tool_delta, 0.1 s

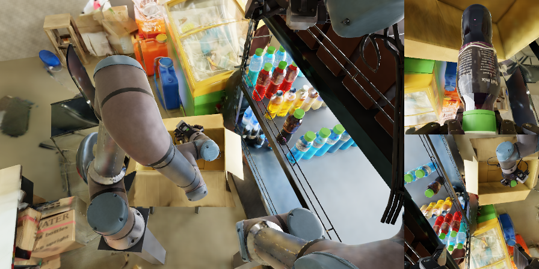R 175 278 497, 6 86 50, -100 2 8, 87. L -64 898 655, -37 55 75, -90 -1 -43, 40. Camera 932, 2 82 57, 100 -3 0

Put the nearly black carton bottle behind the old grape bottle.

R500500500500500500501 L471444447528499519460
